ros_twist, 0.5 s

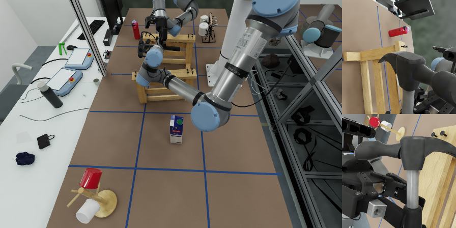R 463 154 370, -12 83 -55, 33 -48 -81, 26. L 492 170 380, 2 -91 -41, -14 -41 90, 50. Camera 380 1127 1011, 3 -58 -81, -100 -3 -1

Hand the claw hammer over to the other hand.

right_twist: {linear: {x: -0.001, y: 0.000, z: 0.000}, angular: {x: 0.00, y: 0.00, z: 0.00}}
right_gripper: {position: 0.000}
left_twist: {linear: {x: 0.000, y: -0.002, z: -0.002}, angular: {x: -0.02, y: -0.01, z: 0.00}}
left_gripper: {position: 0.000}
